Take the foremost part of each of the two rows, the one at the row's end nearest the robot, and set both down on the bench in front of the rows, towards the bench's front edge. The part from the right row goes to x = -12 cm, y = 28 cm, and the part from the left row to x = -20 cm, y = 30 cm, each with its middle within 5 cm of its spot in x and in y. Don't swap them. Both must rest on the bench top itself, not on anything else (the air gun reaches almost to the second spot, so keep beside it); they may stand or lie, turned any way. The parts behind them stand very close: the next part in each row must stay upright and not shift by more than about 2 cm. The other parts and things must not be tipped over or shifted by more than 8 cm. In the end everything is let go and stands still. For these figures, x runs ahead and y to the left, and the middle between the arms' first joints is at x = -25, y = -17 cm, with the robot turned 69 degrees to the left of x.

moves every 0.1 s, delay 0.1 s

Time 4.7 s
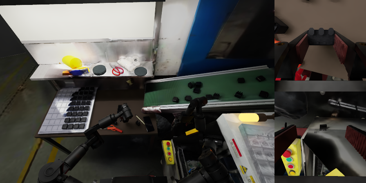C550 R594781378500600499600500506087e623749334 L464792398493598519596501529041e407729341

hold
hold
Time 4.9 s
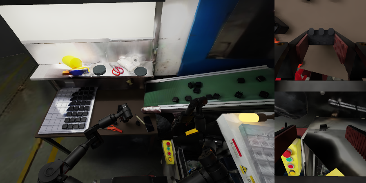C550 R594781378500600499600500506087e623749334 L464792398493598519596501529041e407729341

hold
L506500492501491500500
L512500484501482499500
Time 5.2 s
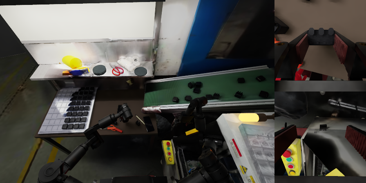C550 R594781378500600499600500506087e623749334 L464792398492598519593501536041e408730341

L523503471500479499500
L530506463500476500500
